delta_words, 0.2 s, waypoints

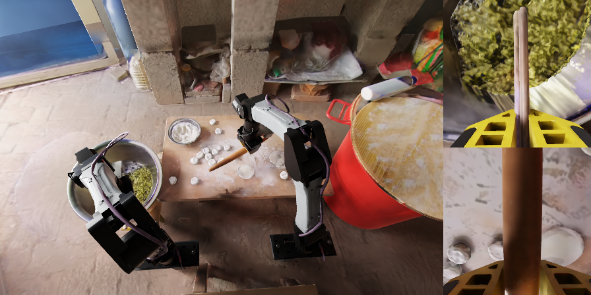R 98 773 500, 0 100 -1, 54 0 -84, 23. L -343 753 297, -4 99 13, 94 -1 34, 7. Camera 852, -1 84 54, 100 1 0

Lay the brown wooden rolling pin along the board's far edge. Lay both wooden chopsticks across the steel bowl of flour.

R right 0 tipaway 0 close 3 L left 1 away 1 tipaway 0 close 4
